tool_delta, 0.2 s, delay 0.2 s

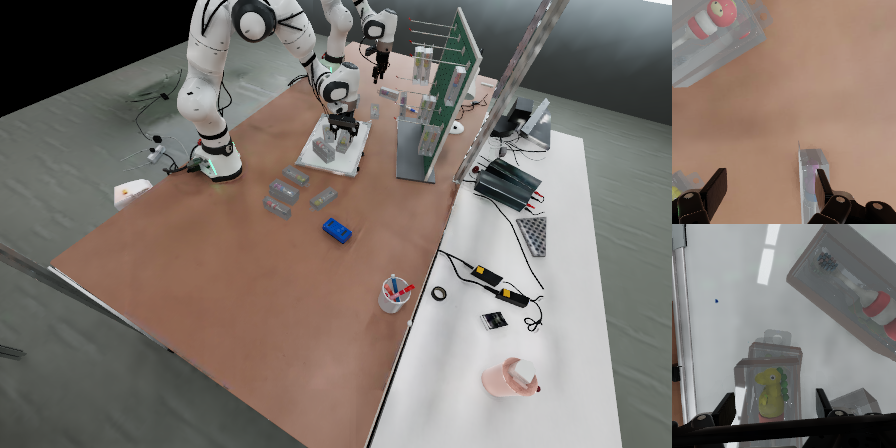R 81 812 1145, -2 100 0, -97 -2 23, 72. L 306 772 1707, 0 100 1, 57 -1 82, 76. Camera 876, 4 80 60, 100 -6 0

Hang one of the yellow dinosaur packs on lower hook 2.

R497496503501500500456 L500500500500500500501
